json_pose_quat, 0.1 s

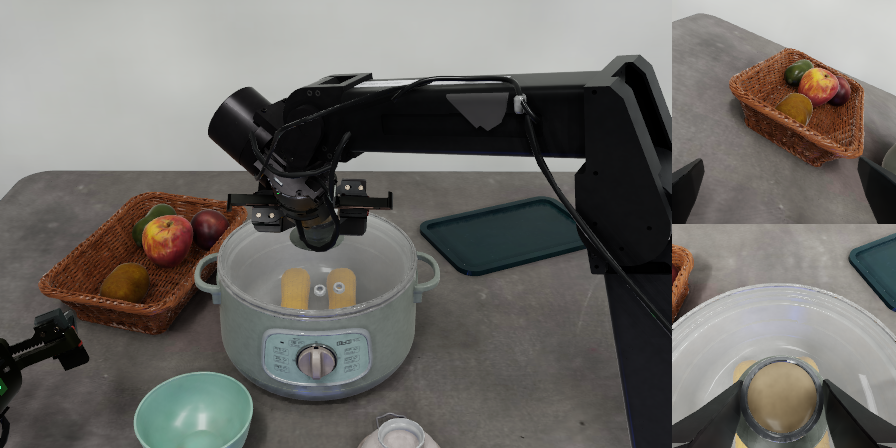R 351 2 188, 71 -8 -70, -10 -99 1, 46. L 239 305 117, 97 -1 -23, 8 -93 37, 88. Camera -331 -7 581, 86 -2 -50, -2 -100 0
{"right": {"position": [0.351, 0.002, 0.188], "rotation": [0.024, 0.920, -0.045, 0.389], "gripper": 0.046}, "left": {"position": [0.239, 0.305, 0.117], "rotation": [0.123, 0.771, 0.147, 0.607], "gripper": 0.088}}

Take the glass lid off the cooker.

{"right": {"position": [0.350, 0.003, 0.194], "rotation": [0.022, 0.921, -0.041, 0.386], "gripper": 0.000}}
